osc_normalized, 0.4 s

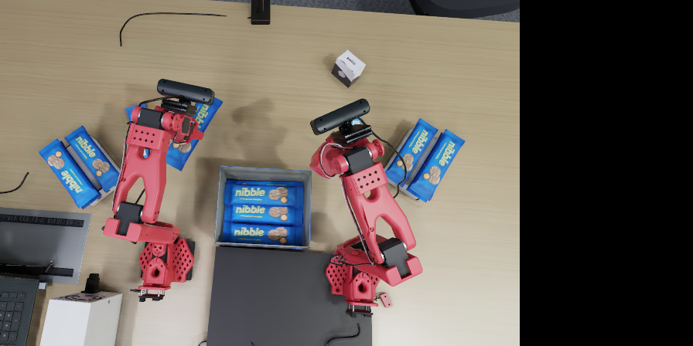R 191 -98 154, 31 15 -94, -79 59 -17, 42. L 228 152 132, 30 -4 -95, 40 91 9, 35. Camera 3 -3 700, 25 2 -97, 7 -100 0

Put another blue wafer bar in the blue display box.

[0.202, -0.109, -0.128, 0.103, -0.027, -0.412, 0.16, -0.182, -0.214, 0.142, 0.032, -0.059, -0.411, 0.50]
